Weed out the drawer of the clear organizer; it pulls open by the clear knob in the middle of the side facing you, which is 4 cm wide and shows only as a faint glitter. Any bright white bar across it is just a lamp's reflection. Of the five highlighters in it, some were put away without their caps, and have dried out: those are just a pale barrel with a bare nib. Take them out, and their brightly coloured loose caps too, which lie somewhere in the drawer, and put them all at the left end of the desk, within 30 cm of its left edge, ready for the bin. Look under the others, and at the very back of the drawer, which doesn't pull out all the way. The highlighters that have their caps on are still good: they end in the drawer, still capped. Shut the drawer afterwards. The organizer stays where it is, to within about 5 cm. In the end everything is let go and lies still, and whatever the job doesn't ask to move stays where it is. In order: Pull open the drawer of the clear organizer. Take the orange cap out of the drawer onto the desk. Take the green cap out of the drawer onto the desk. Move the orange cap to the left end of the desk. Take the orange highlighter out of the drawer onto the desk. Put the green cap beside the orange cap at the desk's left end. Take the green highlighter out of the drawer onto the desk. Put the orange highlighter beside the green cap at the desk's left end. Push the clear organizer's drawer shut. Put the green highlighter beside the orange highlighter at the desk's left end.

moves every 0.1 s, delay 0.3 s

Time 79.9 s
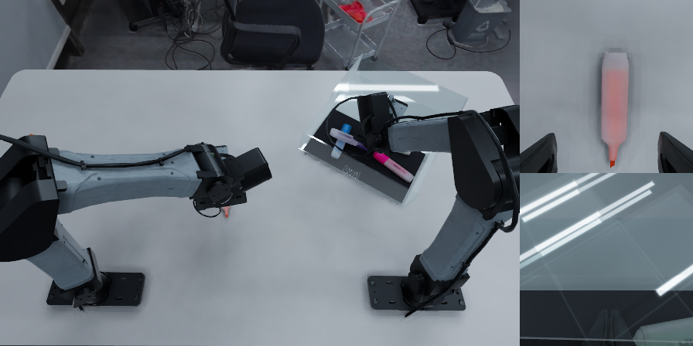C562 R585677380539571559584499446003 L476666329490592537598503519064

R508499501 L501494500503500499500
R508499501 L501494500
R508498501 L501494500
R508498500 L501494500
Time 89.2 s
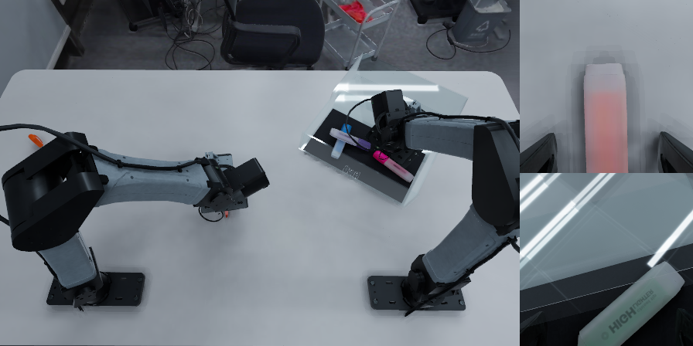C562 R593673369545578543567502426082 L477680333493591541599501514064

R503517490495500498500
R504517490495500498500
R503517491495500498500
R503517490495500499500
R504517490495500498500
R503517491495500498500
R503518490495500498500
R504518490495500498500
R504518490495500498500
R504518490495500498500
R504518490495500498500
R504518490495500498500
R503514491495500499500
R503507495
R502502499
R501502499
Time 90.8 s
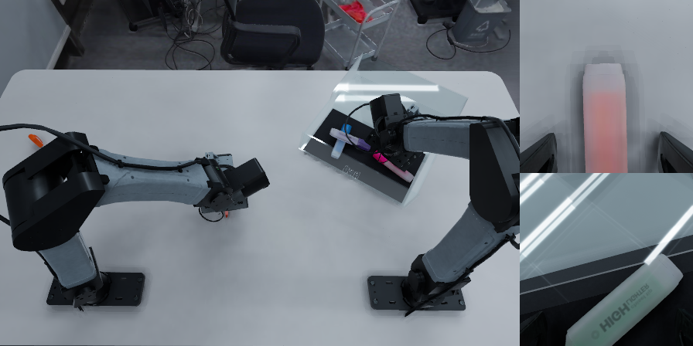C562 R594677367545579541567499426082 L477680333493591541599501514064

hold
R500502499
R500502499
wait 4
R500500497500501499484
R499500496501503499484
R498500491501507498492
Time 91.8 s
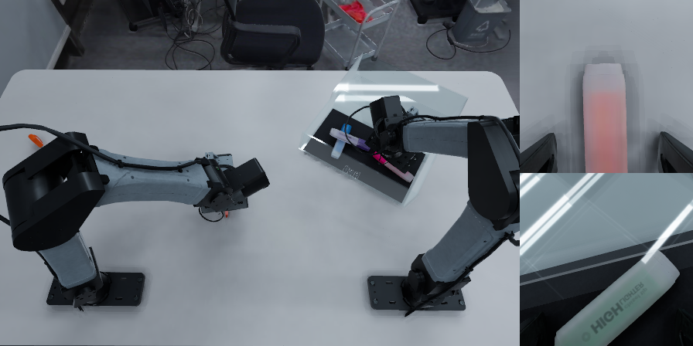C562 R594678366546580540567498426082 L477680333493591541599501514064

R499499486502510498500
R499499484502512497476
R499499485502512498476
R500498487502511498488
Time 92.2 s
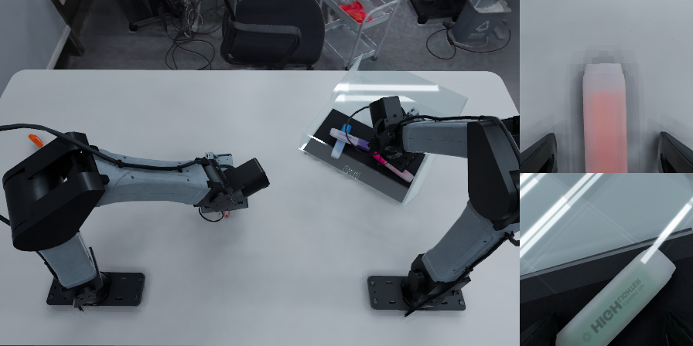C562 R594678365548579538564498423067 L477680333493591541599501514064

R503498491502509499500
R506498494502507499500
R506498496501505499500
R507498497500504499500
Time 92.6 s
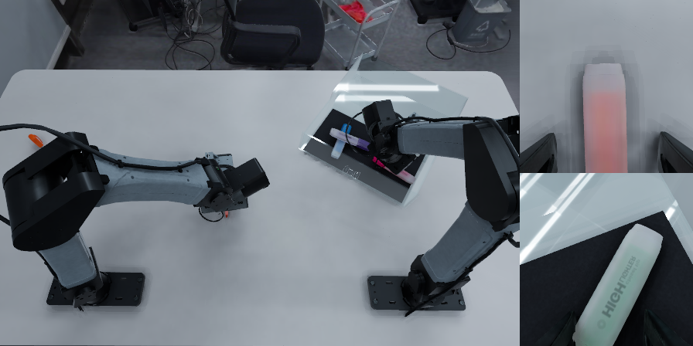C562 R594678362552578535557498418043 L477680333493591541599501514064

R507498498500503499500
R507498498500503499500
R505499498
R503498498
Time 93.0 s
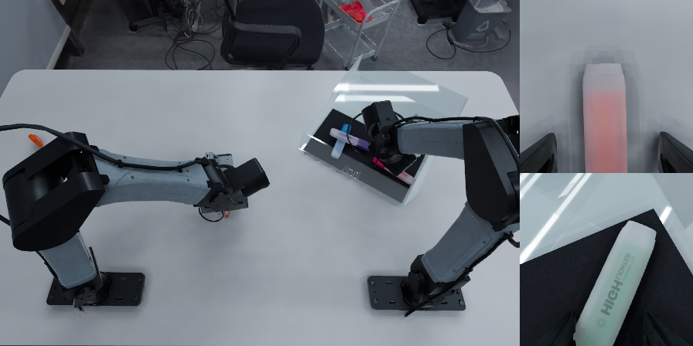C562 R595678361553578533555498416043 L477680333493591541599501514064

R502498498
R502499498
R502499498
R502499498
R502498498
R502498498
R502498499
R502498500
R502498499
R502498499
R502498499
R502498499
R502498499
R502498500
R501498501
R501498501
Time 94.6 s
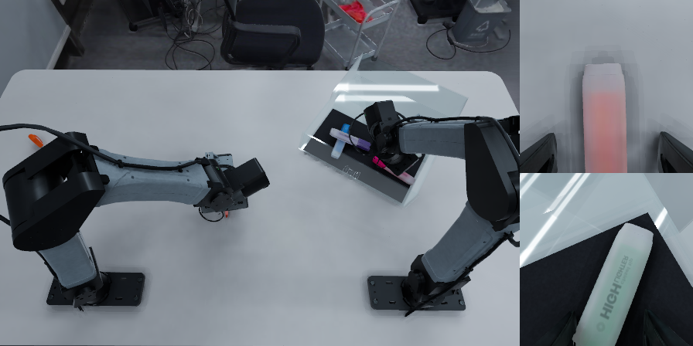C562 R596678361554578533554498416043 L477680333493591541599501514064

R500498502
R500499502
R500498502
R500499501
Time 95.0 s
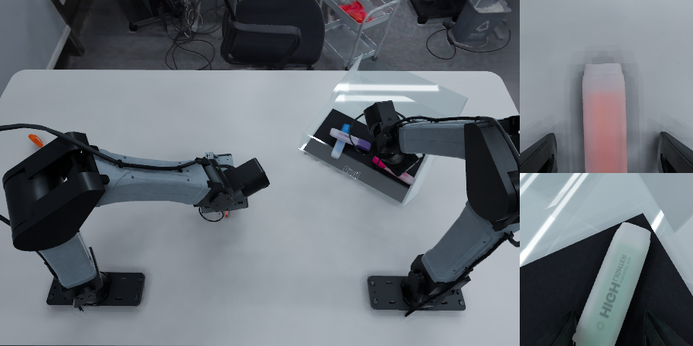C562 R596678360555577532553498415043 L477680333493591541599501514064

R500499502
hold
R500499501501500500467 L500500500500500500460
R500499501501500500467 L500500500500500500460
R500499501500500500484 L499500500500500500468
R500499501500500500486 L499500500500500500486
R500499501501500500486 L499500500500500500487
R500499502501500500486 L499500500500500500487
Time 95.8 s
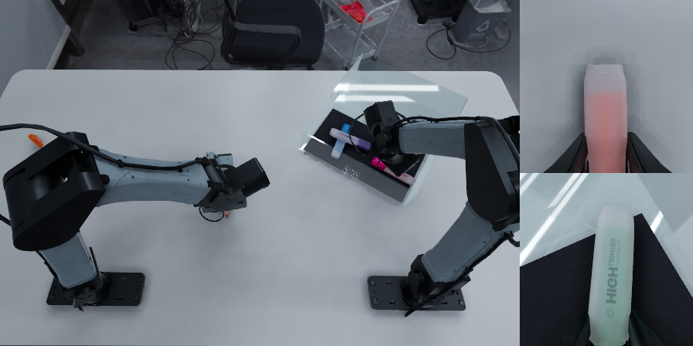C562 R596678360555577532553497415024 L477680333493591541599501514025

R500499502 L499500500500500500487
R499494502 L499494500
R498490502 L499488500
R493478500500500502490 L490475500500498500490
R487466500500500505490 L484462502500497499490
R481459502502500510490 L476457505502495497490
R476457505504500515490 L473459507504494495490
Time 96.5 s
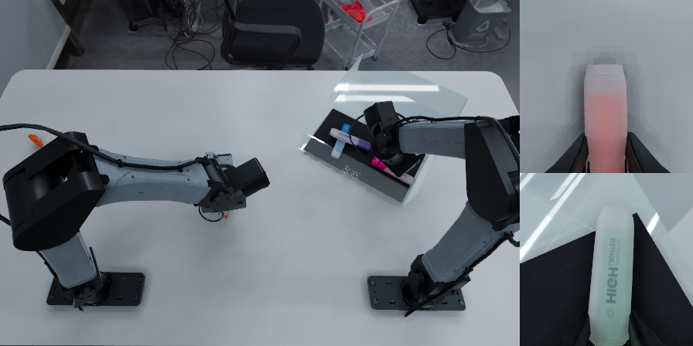C562 R597678358556578529552494415024 L476680333492591540599503514024

R472461503503499517490 L467467504503495496490
R469465499502499516490 L458479499501495499490
R467466497502498515490 L452489496500495501490
R466466496503499515490 L451494495499495502490
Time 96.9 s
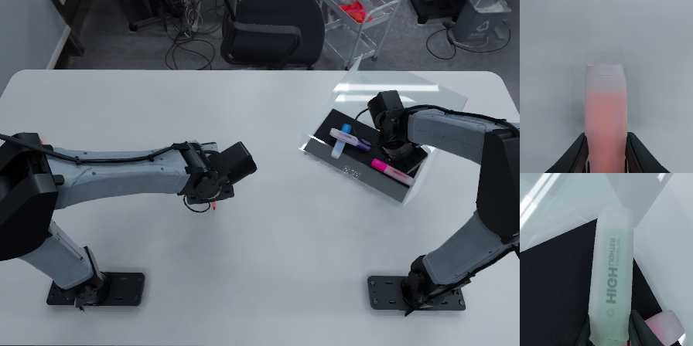C562 R596668354552583521551489414024 L468669335491591540598501521024

R473473501505499512490 L465496495
R470474501506499510490 L465498495499498501490
R466474496505497507490 L461500494499497501490
R461470494506497507490 L453500495500496501490
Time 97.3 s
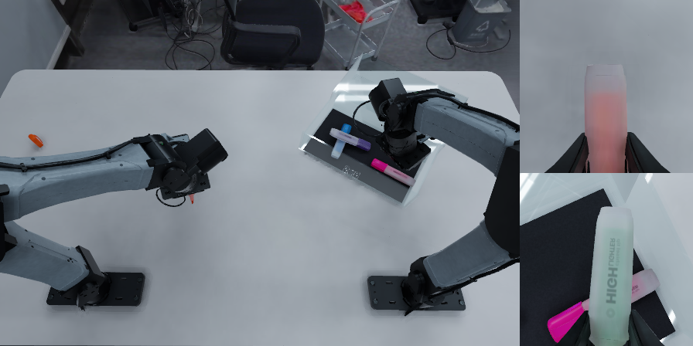C562 R589660350544589516551490415024 L455664336488591540596500529024

R469473499508498506490 L466499496
R466478501508496506490 L466500496500499501490
R460483500507493505490 L463501496499498501490
R453484498507490504490 L455502495499496501490
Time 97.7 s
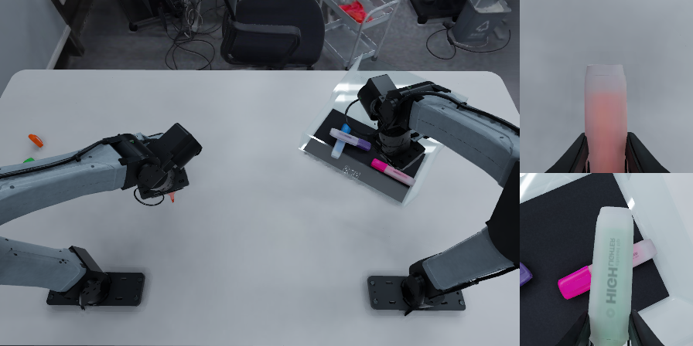C562 R581655347541590517554491416024 L442664336485591538594501535024

R463486500507493504490 L468501495
R463488501507492503490 L468502494500500500490
R460489501507490502490 L465503495499499500490
R452490500507488501490 L457503494499498501490
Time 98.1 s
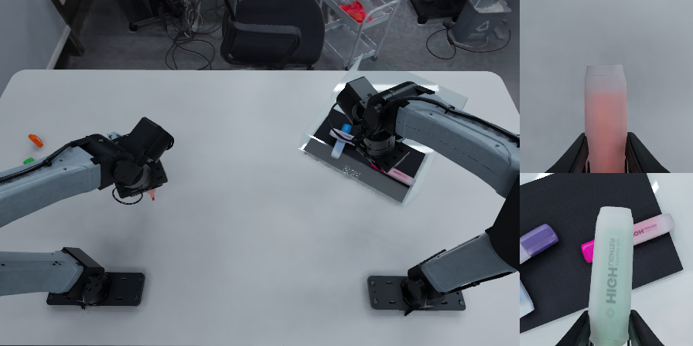C562 R570653345538590523561494421024 L430664337482591537591501542024

R463492502506491501490 L470502495
R463494502505491500490 L471503494499501501490
R460493502506490500490 L467503495499500500490
R452493500506487500490 L460504494499498500490
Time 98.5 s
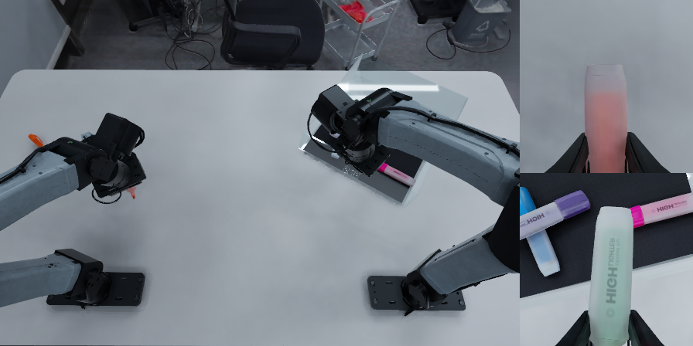C562 R558651344534589530570498428024 L417664337480591536588500548024

R463493501505490501490 L472504494
R464495501505490501490 L473504494498501500490
R459496501506489501490 L469504494498500500490
R451498499506487501490 L462504495499499500490
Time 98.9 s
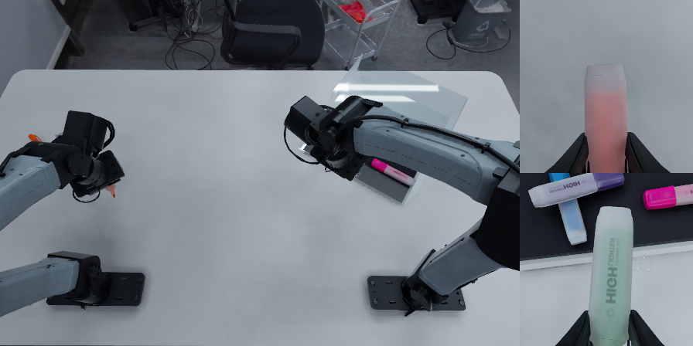C562 R547652342532588536578498437024 L405663338478591535584500554024

R460497501505490501490 L475504495
R462500501506490501490 L476505495498502500490
R458503501506489502490 L472506496498501499490
R452507498506487501490 L463505497498498500490
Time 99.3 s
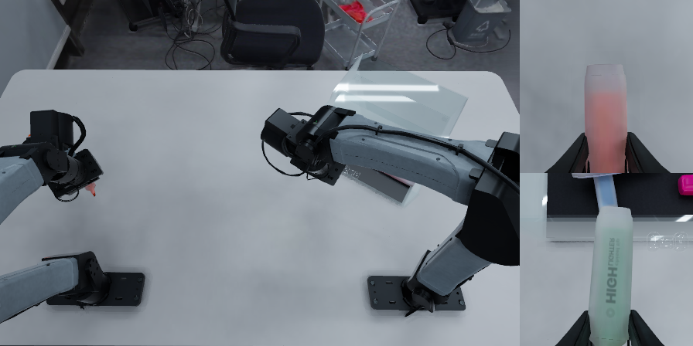C562 R536653341529586541584497446024 L392663338475591534581500559024

R462504499504489501490 L475502499
R463504499504489501490 L474498503500501500490
R459504499505488501490 L468495507502500500490
R451508497505485500490 L460495507502498500490
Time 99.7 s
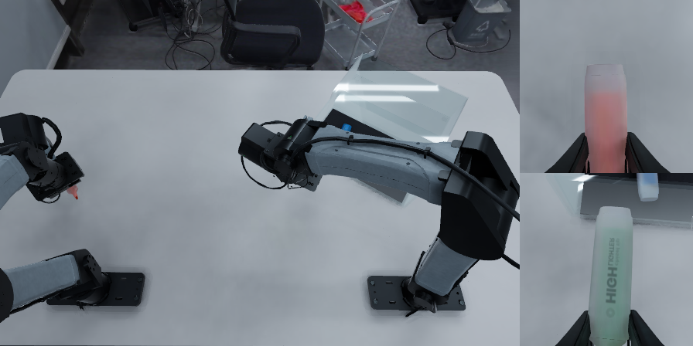C562 R524657340525585547590498456024 L380666335474592529577502564024

R461506497504488500490 L472495505
R462505497504488500490 L473497506502500500490
R458505498505487500490 L470499507502500501490
R450508496505485500490 L462500507502498501490
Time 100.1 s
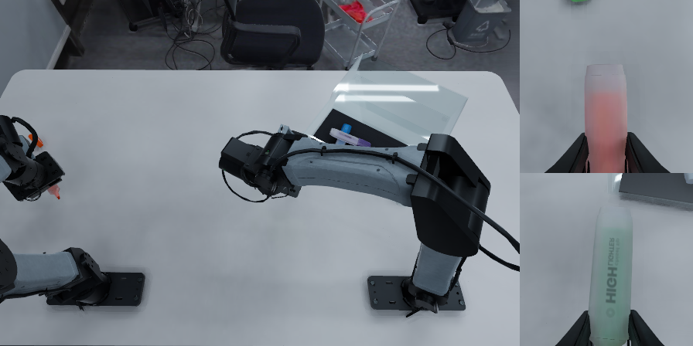C562 R513662339520583552594498466024 L368666336472592527573502568024

R461506496504487500490 L473499505
R462506496504487500490 L475503506502499500490
R458505497505486500490 L474508507502499500490
R451508495505485500490 L468513507502498500490
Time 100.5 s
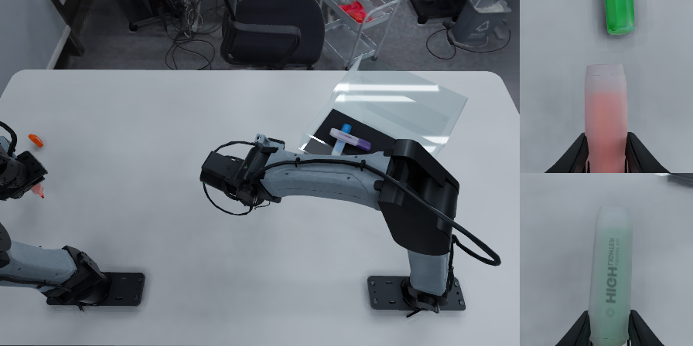C562 R503666338516582556597499475024 L358668336471592527570502571024

R461507494503487499490 L478509505
R464507495503488499490 L484509506501500500490
R465505497504489500490 L488508507
R464506496504489501490 L488510507
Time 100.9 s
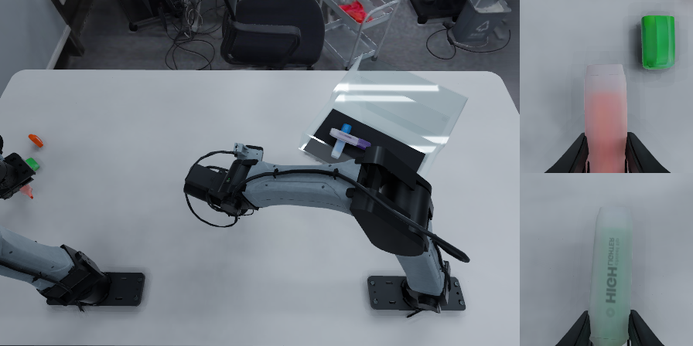C562 R491671337509580559599498488024 L347673337470592525567501575024

R468506495503489500490 L491509505502500500490
R475502496503492500490 L494504505
R480502498503493501490 L496502505
R482502499503495502490 L498502504
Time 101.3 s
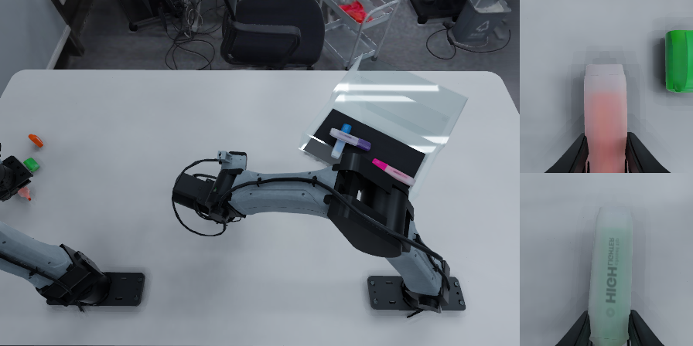C562 R484675336505579561600497495024 L344677338470592525566501575024

R485504499502495501490 L499503504
R487506498501495500490 L499504503
R486505499501495501490 L500504503
R486503498502496501490 L501504502
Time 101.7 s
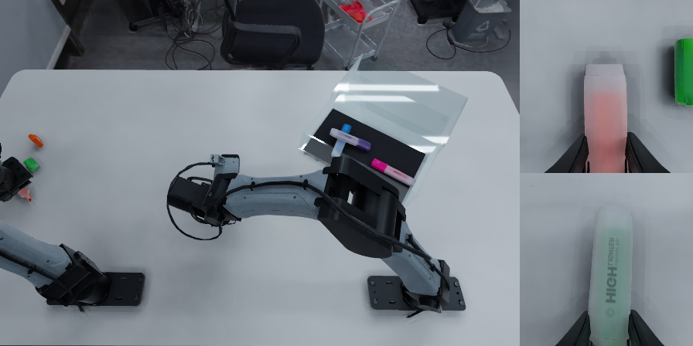C562 R481677337503578562600497498024 L343678339469592526566501575024

R488503499501496501490 L502502501
R488504499501497501490 L502501501
R488501499501497502490 L502501501
R489501499501497502490 L503501501
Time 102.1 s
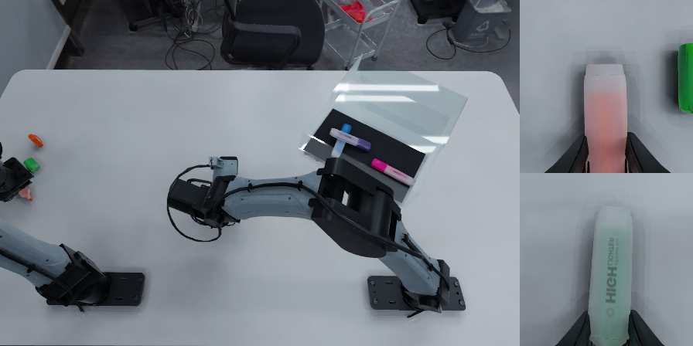C562 R480680337503578563600496500024 L342680339469591526566501575024

R490500498501497501490 L503501501
R491500498501497501490 L503501501
R491500498501497501490 L503501501
R492501497500497500490 L503501501
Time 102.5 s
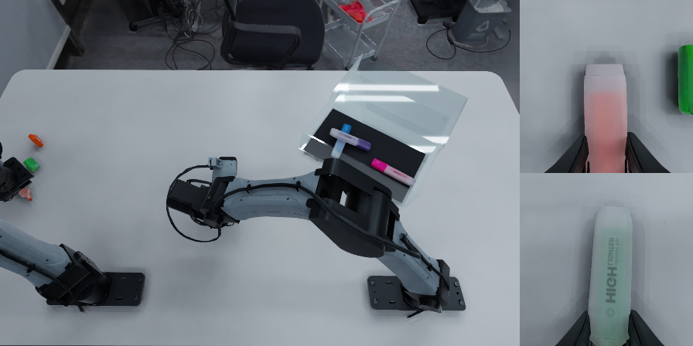C562 R480680338502577563600497500024 L342680339469591526566501575024

R492500497 L503501500
R492500497 L502501500
R492500497500497500490 L502501499
R491500497500497501490 L502501499
R492500497 L502501499
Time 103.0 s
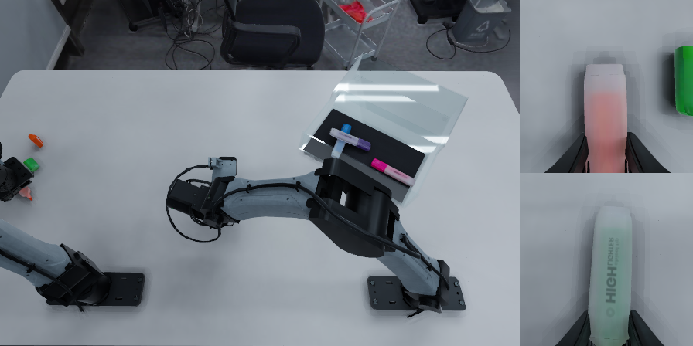C562 R480680338502577563600497500024 L342680340469591527566500575024

R492500497 L502501499
R492501497 L502501499
R492500497 L502501499
R492500497 L502501499
R492500497 L502501499
R492500497 L501501499
R492500497 L501501499
R492500497
R493500497
R494500497
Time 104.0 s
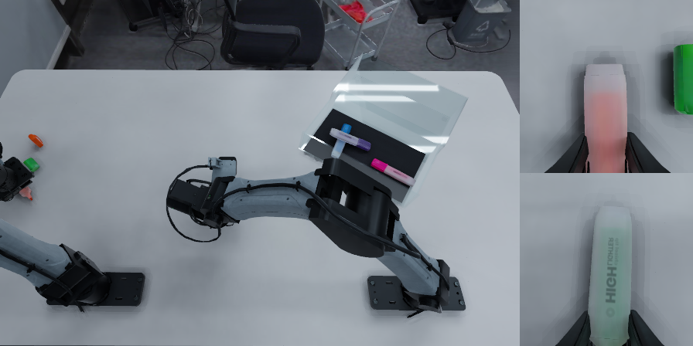C562 R479680338502577563600497501024 L342680340469591527566500575024

R495501497
R495500497
R495500497
R495500497
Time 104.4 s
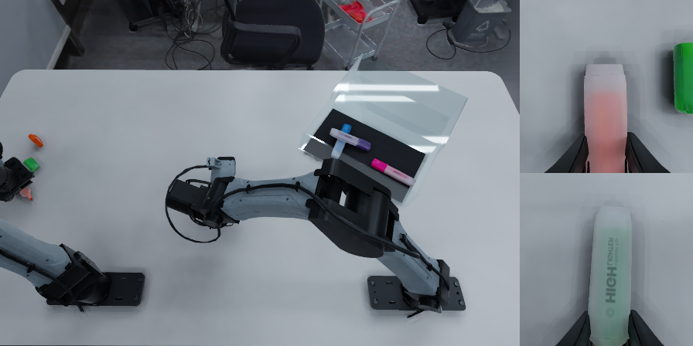C562 R479680338501577564600497501024 L342680340470591527566500575024

R495500497500499500530 L500499500500500500520
R495500497500499500530 L500500500500500500520
R496501497500499500519 L500499500500500500513
R497501498
R498501498
R498501498
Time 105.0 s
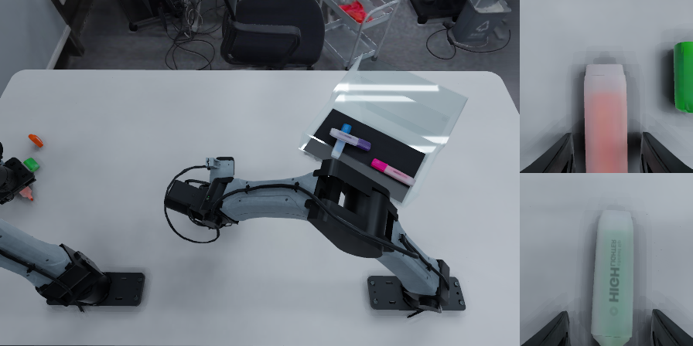C562 R478680338501577564600497502052 L342680340470591527566500575043

R498495496 L501494499
R498489495 L502488498
R498473491 L508473497500501501500
R497457488 L513458499501502502500
R502452490500502505500 L519453503503504504522
R508449493501505508500 L525456507504506505522
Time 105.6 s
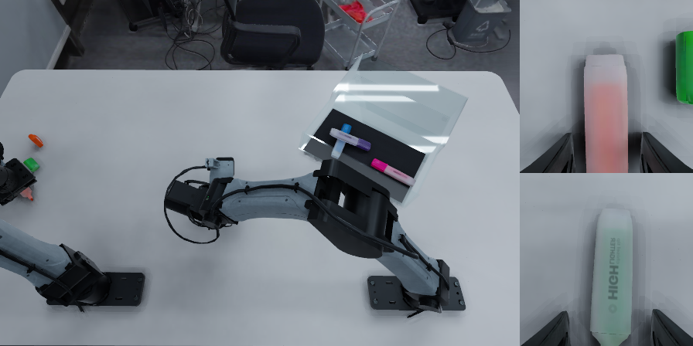C562 R479680337502577563600495502052 L344680338472593525566500575043

R513451496500508509500 L528464508504506504510
R526464498499511508500 L534476505503506503500
R536477500498513507500 L540486502501506502500
R546486500497514506500 L544492499500506501500
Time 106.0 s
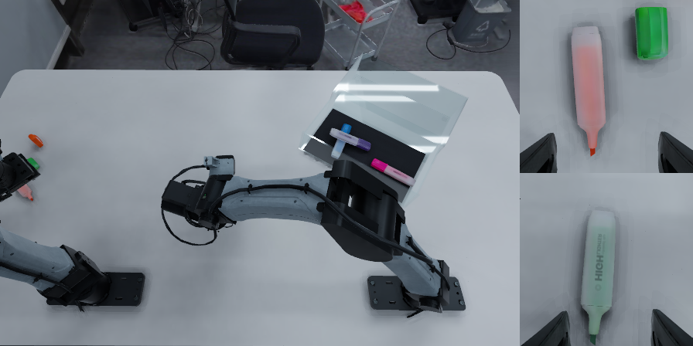C562 R481671334505578562600492502052 L352668337473592527570500571064

R535488501497512505500 L529493499500503501500
R536488502496512506500 L528494499501502501500
R539489501496513506500 L532495499500503502500
R547490501495515506500 L541495498500505501500
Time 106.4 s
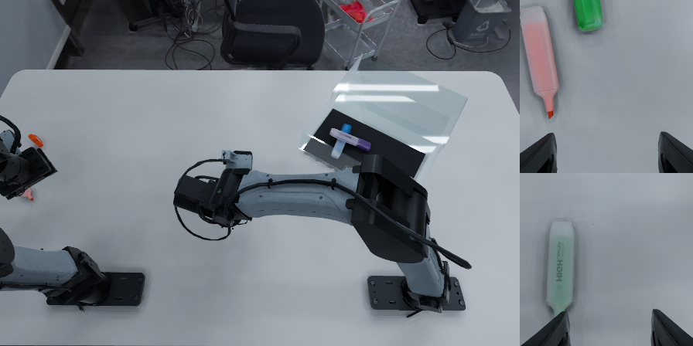C562 R493667333510579560599494491052 L367664338476592531578499563064

R534489501497512506500 L528494499
R534490500497512506514 L528495498501501502500
R539492498496513505514 L533496498500502502500
R547492499495515505507 L540496497500504502500
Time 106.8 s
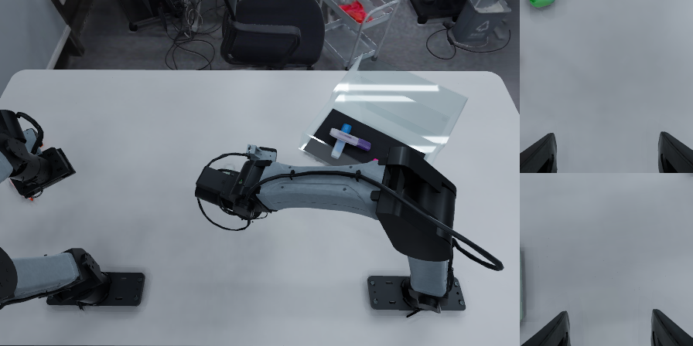C562 R503666334514581557598496481052 L377663338478592533582499557064

R536491499497512505500 L526496498
R536492499497512505500 L526496498501500502500
R540494498496513505500 L530496497501501502500
R547494498495515505500 L538496498501503502500
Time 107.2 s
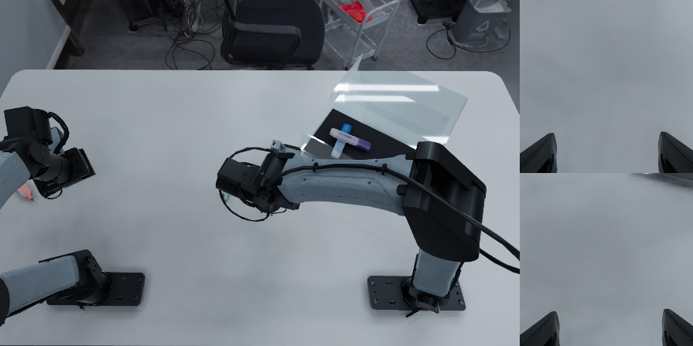C562 R516665335520583552595497469066 L391662338481592535587499549064

R536493498496512504500 L526496498
R534495497497511504500 L525496498501499502500
R537497497496511504500 L529495498502500502500
R545497498496513504500 L537494500502502501500
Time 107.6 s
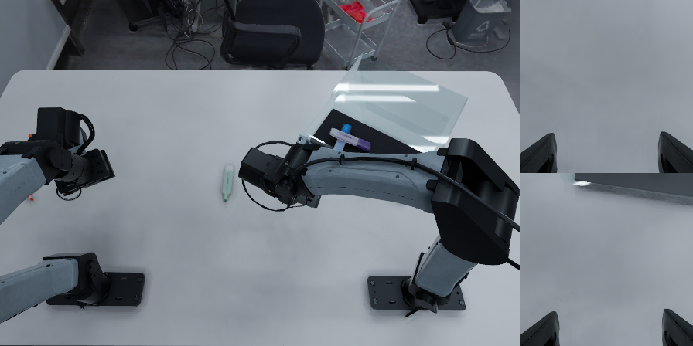C562 R527664335524585547591497459066 L402662338484592535590499543064

R534496498497510504500 L525493501
R529499499498507504500 L525492503503500502500
R528503500498505503500 L531490506503501502500
R532505503498505503500 L539489508504503502500
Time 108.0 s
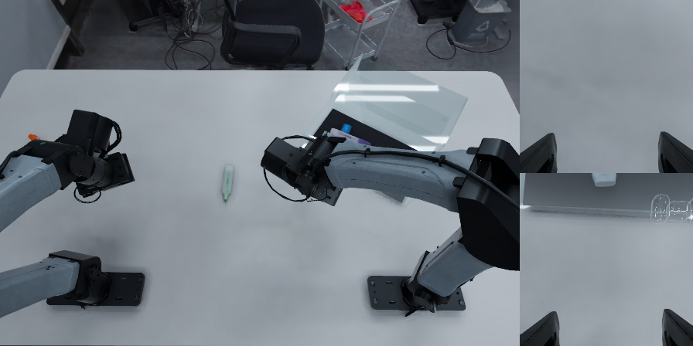C562 R540664336528587541585497448066 L415663336487593535593500536064

R523502502498503503500 L528488509504500501500
R520503502 L528488508504500501500
R519505504 L533488508504501501500
R523507506 L541488508505503500500
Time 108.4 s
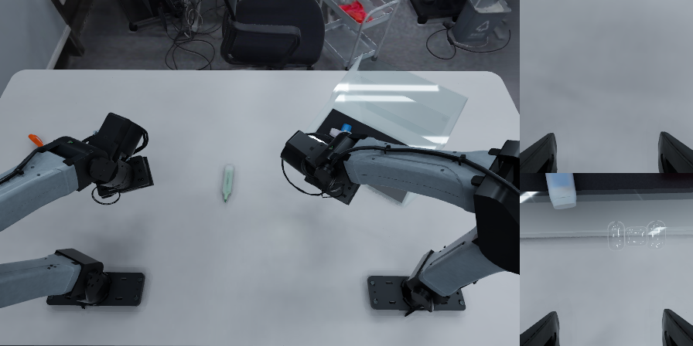C562 R548666337530587538582497443066 L425663336488593535596501530064

R518505503 L530489507505501500500
R512502500 L530489508505501500500
R508501499 L535488508504502501500
R509500500 L543488508504504501500
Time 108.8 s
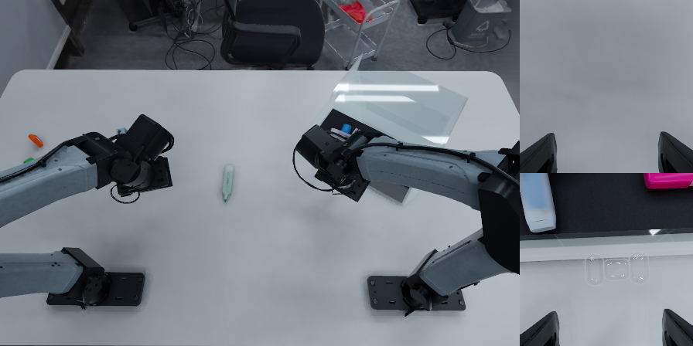C562 R554669340530588537581497442066 L436662336490593536597501523064

R508499499 L532489507504502500500
R505498498 L532490507504502500500
R502497497 L536489507504503500500
R502497497 L544489507504505500500
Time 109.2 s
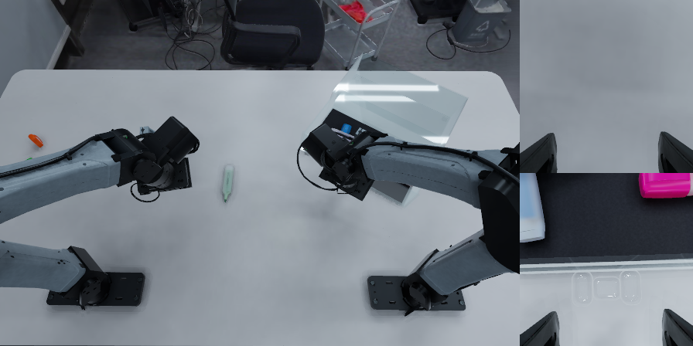C562 R556670341530588537582496443066 L448662336492593537599501517064

R502497497 L533490506504503500500
R502497497 L531492506504502500500
R502497497 L531493506504502500500
R502497497 L533493506504503500500
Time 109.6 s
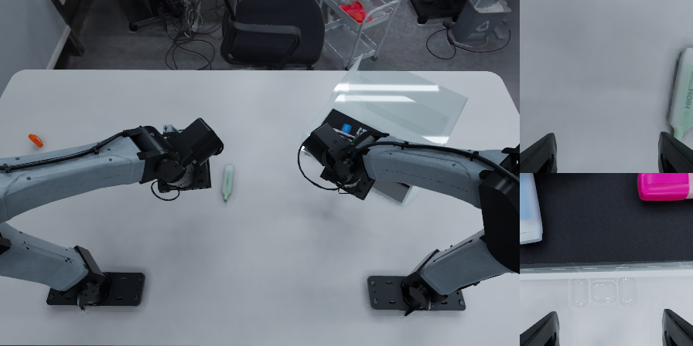C562 R557670341530588537582495443066 L461661336496593537600501510064

R502498498 L529493506504503500500
L520492506504501500500
L515496506504500500500
L513500506504500501500
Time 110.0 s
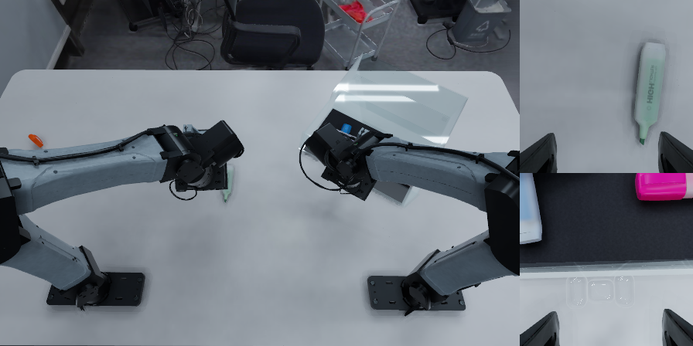C562 R557669340528588537582498443066 L469661337497593538600501505064

L513502506504500501500
L513501507504500500500
L513498508505500499500
L511496508505500499500
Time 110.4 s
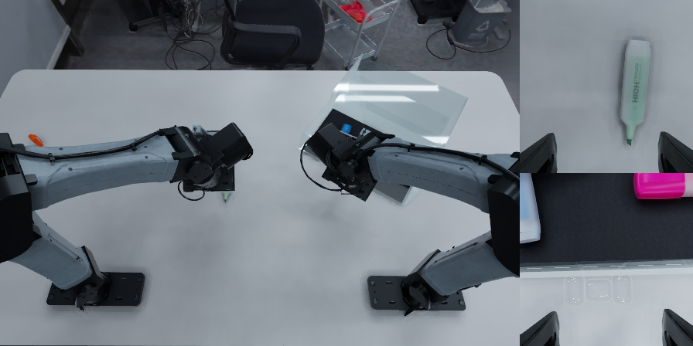C562 R557670340528589537582498443066 L472663337497593537600502503064

L509498507504500499500
L507500507504499500500
L506501506503499500500
L504500505503499501500
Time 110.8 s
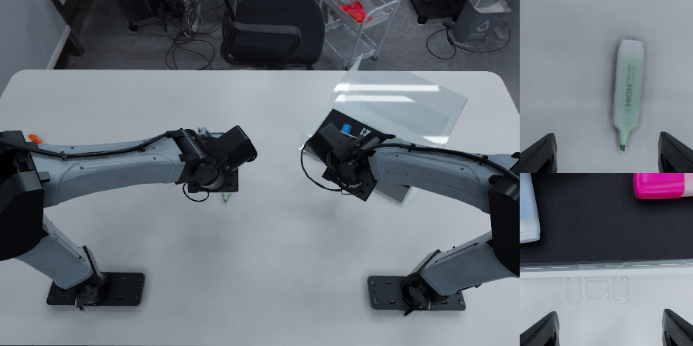C562 R557670340528589537582498443066 L474665337498593538600501503064

L504498504503499501500
L503497504503499501500
L503497504503499501500
L504497504503499500500
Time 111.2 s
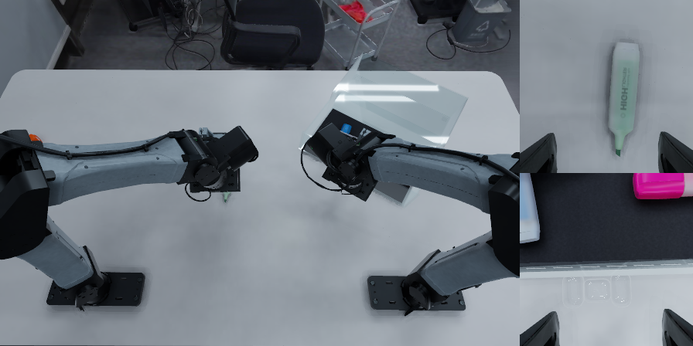C562 R557670340528589537582498443066 L474666338498592538600501503064

L504497504503499500500
L503497504503499501500
L503497504503499501500
L503497504503499501500
L503497504503499500500
L503497504503499501500
L504497504503499500500
L504497504
L504496503
L504496503
L504496503
L504496503
L504496503
L504497503
L504497503
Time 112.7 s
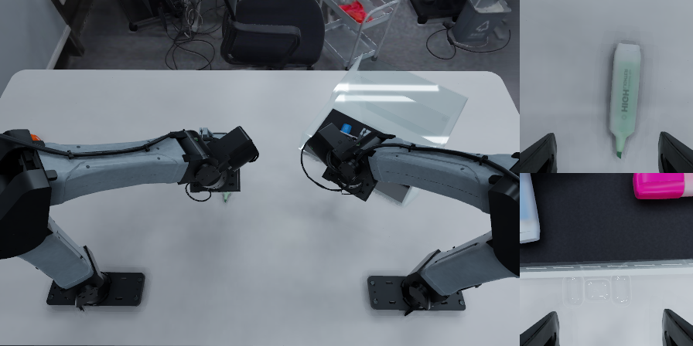C562 R557670340528589537582498443066 L474666338498592539600501503064

L502498502
L502498502
L502498501
L502498501
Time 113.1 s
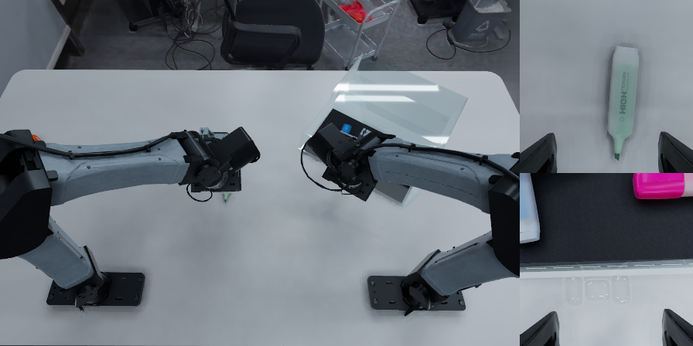C562 R557670340528589537582498443066 L475665338497592540600501504064

L502498501
R501500503 L504503503501502500500
R502501506 L505507505501503500500
R504502514 L506519508500506501500
R506504521 L506528510499509502500
R511505529 L501535508498509503500
R514504534498498499500 L494538503496508505500
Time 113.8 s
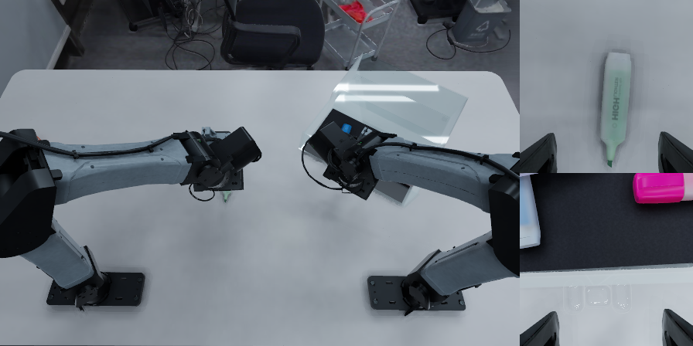C562 R558669341528589537582499442066 L477666340500591542600499503064

R517501540499497499500 L488534500495505505500
R520499542500497498500 L488528498495503504500
R513499533500496498500 L488521497496502503500
R513499533499496499500 L489515496496502503500
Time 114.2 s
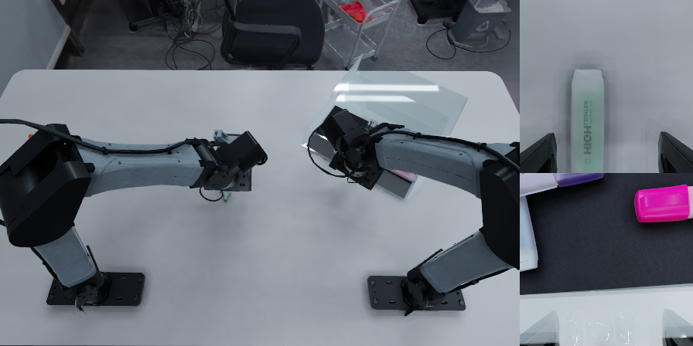C562 R564671349528589536581499441066 L482674344504590544600498495064

R515500536499497499500 L489512496496501503500
R513500532 L489510496496501503500
R514500533 L489510496496501502500
R512500532 L489510496496501502500
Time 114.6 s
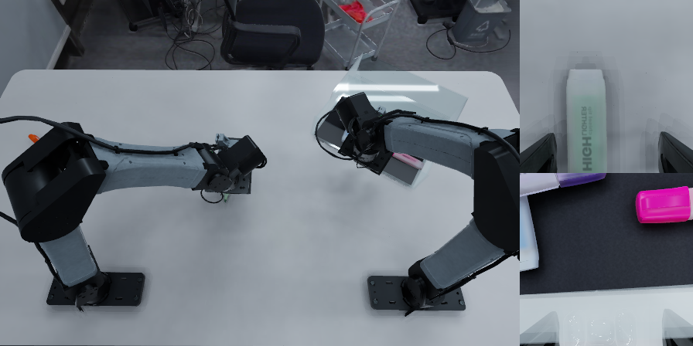C562 R570671359528589536581498442066 L481678344504590544600499493064

R513500533 L489509496496500502500
R511500530 L489509497496500502500
R508500526 L489509497497500502500
R506500523 L489509497497500502500
